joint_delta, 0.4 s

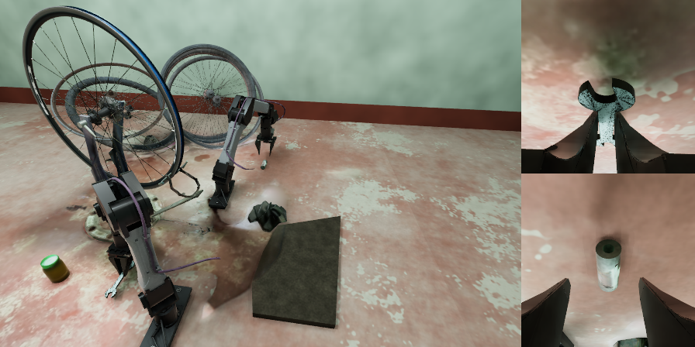R joints -111 124 101 -68 2 -19, -154 -656 64, -2 4 -100, -100 4 2, 58. L joints -40 97 57 -55 -4 51, 203 187 41, -2 11 -99, -100 3 3, 13. Camera -335 727 817, 12 -83 -54, -99 -15 0

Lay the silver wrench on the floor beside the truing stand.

R500501500500499499501 L500536466563483485487
